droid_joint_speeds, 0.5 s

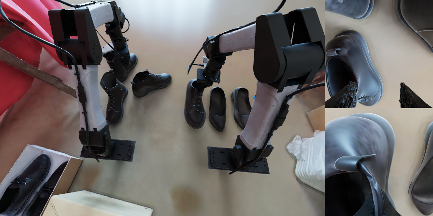R joints 15 117 73 -46 -7 16, 341 -142 143, -3 11 -99, -3 -99 -11, 5. L joints 2 135 114 -70 0 -110, 452 265 193, -2 0 -100, 93 36 -1, 46. Camera -78 -1 719, 44 8 -89, 9 -100 -4

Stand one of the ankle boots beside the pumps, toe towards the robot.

[-0.07, 0.04, -0.12, 0.13, -0.03, -0.05, 1.00, 0.00, 0.00, 0.00, 0.00, -0.01, 0.00, 0.52]
